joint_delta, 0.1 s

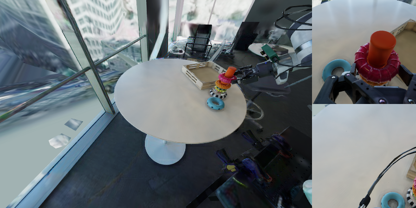R joints -18 12 -11 -136 86 129 43, 540 -135 131, 62 52 -58, 63 -77 -1, 87. Camera 279 510 466, 60 -34 -72, -47 -88 2

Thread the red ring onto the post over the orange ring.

R499513503500527501478465
